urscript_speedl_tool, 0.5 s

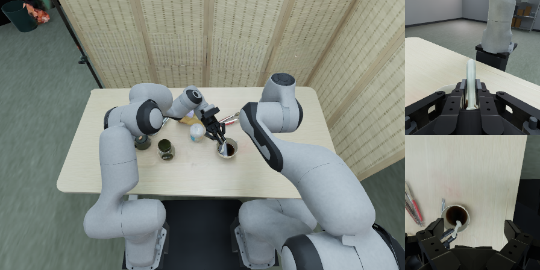R 256 789 487, 2 100 2, 3 2 -100, 85. L 124 986 568, 54 33 -78, -81 -4 -58, 13. Camera 1106, 2 85 52, 100 -2 0

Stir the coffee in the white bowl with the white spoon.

speedl(in_tool([0.000, 0.000, 0.000, 0.00, 0.00, 0.00]), a=5) # right
rq_move(0) # right
speedl(in_tool([0.004, -0.086, 0.005, 0.00, -0.01, 0.00]), a=5) # left
rq_move(255) # left
